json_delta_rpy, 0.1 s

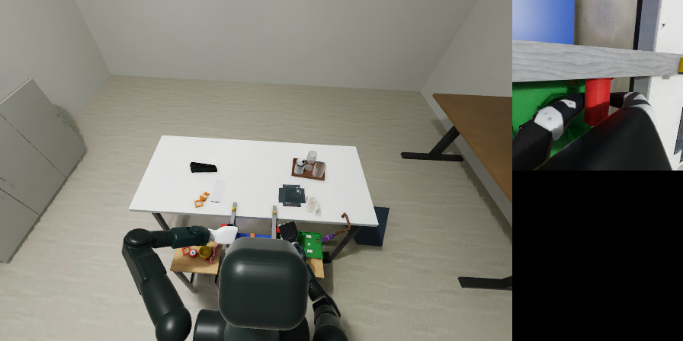R 489 -104 -17, 47 21 -86, 87 7 49, 12, tips 7 78 186, 23 114 184, 7 87 132, -14 98 127, -34 112 121. L 419 151 8, 40 -7 -91, 0 -100 7, 20, tips 11 103 181, 1 132 194, 15 94 146, 37 102 140, 57 114 132. Camera -41 1 1134, 62 4 -78, 10 -99 2

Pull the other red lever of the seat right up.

{"right": {"position": {"x": 2.6, "y": 0.4, "z": -0.2}, "rotation": {"roll": 0.1, "pitch": 0.7, "yaw": 0.1}, "grip": 0.09}, "left": {"grip": 0.00}}
